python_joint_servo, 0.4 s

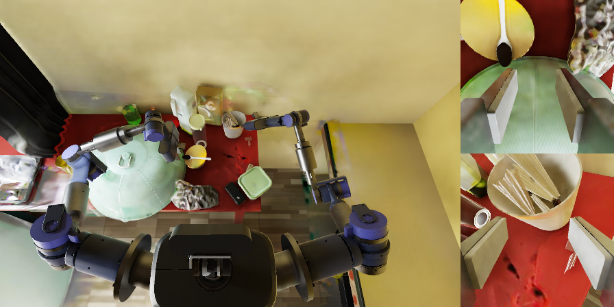R joints 137 -76 -96 -72 39 82 0, 667 -135 178, 42 51 -75, 44 -84 -32, 49. L joints 22 61 -27 -98 -75 97 15, 470 199 213, -2 -14 -99, -100 4 1, 30. Camera -92 -32 1332, 46 -1 -89, 0 -100 1
right.servo_j([2.391, -1.321, -1.681, -1.259, 0.682, 1.422, 0.005])
right.gripper.move(0.049)
left.servo_j([0.384, 1.066, -0.466, -1.707, -1.315, 1.701, 0.257])
left.gripper.move(0.030)

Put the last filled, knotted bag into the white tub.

right.servo_j([2.414, -1.497, -1.547, -1.089, 0.316, 1.700, 0.390])
right.gripper.move(0.048)
